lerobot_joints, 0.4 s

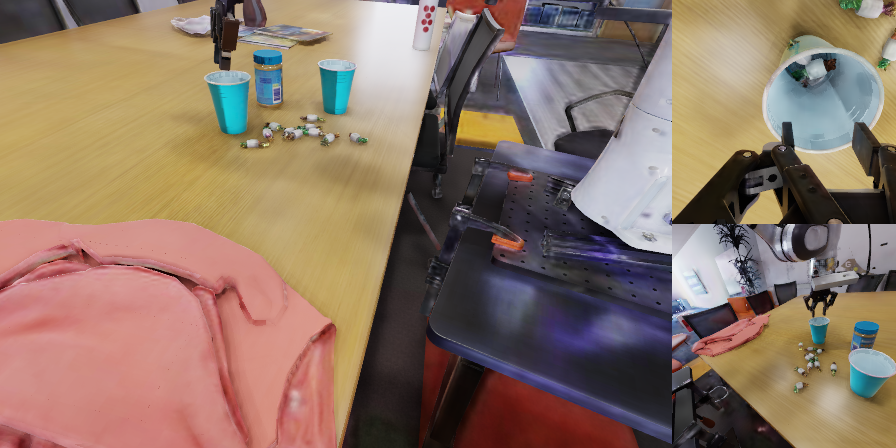R joints -7 48 -3 -77 14 129 -69, 755 -87 150, 10 14 -99, -78 63 1, 48. Camera 189 584 378, 31 -74 -60, -90 -43 5
{"j1.pos": -6.5, "j2.pos": 48.5, "j3.pos": -3.2, "j4.pos": -77.1, "j5.pos": 14.1, "j6.pos": 129.4, "j7.pos": -69.1, "grip.pos": 54}

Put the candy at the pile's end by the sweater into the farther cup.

{"j1.pos": -6.5, "j2.pos": 47.9, "j3.pos": -3.3, "j4.pos": -77.9, "j5.pos": 14.0, "j6.pos": 129.7, "j7.pos": -69.2, "grip.pos": 53}
